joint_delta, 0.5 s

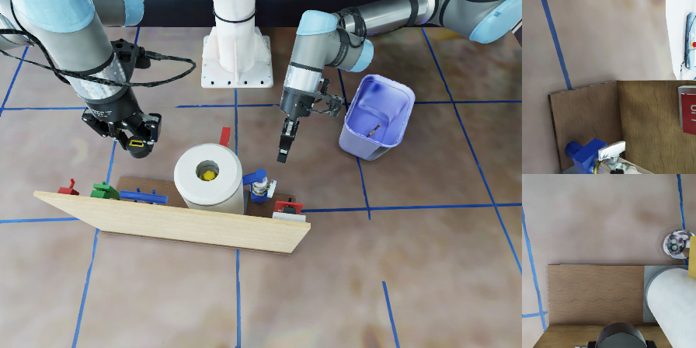R joints 50 -48 108 -116 118 -121, 533 -199 299, 7 -1 -100, 16 99 0, 46. L joints -27 -118 -105 -116 -75 -143, 516 116 190, 63 -22 -74, 70 -25 67, 0. Camera 849 21 817, -42 6 -91, 5 100 4

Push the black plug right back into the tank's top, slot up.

R485675332518467522460 L500500500500500500499
